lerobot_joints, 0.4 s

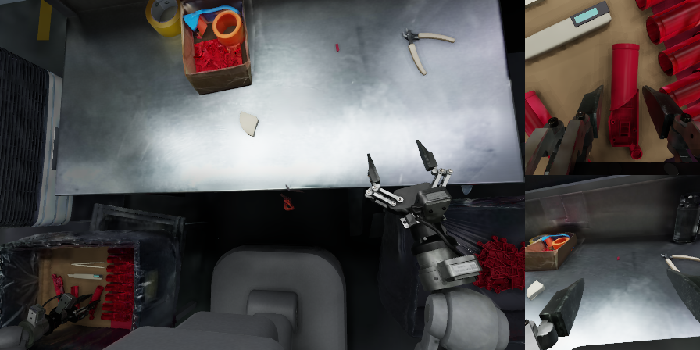R joints -98 65 74 135 40 -34 -25, 417 -329 174, 93 26 -25, 27 -96 -2, 88. L joints 108 -40 -47 -44 -16 -18 51, -51 672 -316, 21 -17 -96, -41 -91 8, 43. Camera 301 -206 781, 11 20 -97, 2 -98 -20
{"right_j1.pos": -97.8, "right_j2.pos": 65.3, "right_j3.pos": 73.6, "right_j4.pos": 135.1, "right_j5.pos": 39.8, "right_j6.pos": -33.8, "right_j7.pos": -25.0, "right_grip.pos": 100, "left_j1.pos": 108.5, "left_j2.pos": -39.8, "left_j3.pos": -46.9, "left_j4.pos": -44.3, "left_j5.pos": -15.7, "left_j6.pos": -17.8, "left_j7.pos": 51.3, "left_grip.pos": 48}

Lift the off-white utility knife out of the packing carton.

{"right_j1.pos": -97.8, "right_j2.pos": 65.3, "right_j3.pos": 73.6, "right_j4.pos": 135.1, "right_j5.pos": 39.8, "right_j6.pos": -33.8, "right_j7.pos": -25.0, "right_grip.pos": 100, "left_j1.pos": 112.0, "left_j2.pos": -39.3, "left_j3.pos": -49.1, "left_j4.pos": -46.6, "left_j5.pos": -16.9, "left_j6.pos": -17.5, "left_j7.pos": 51.6, "left_grip.pos": 49}
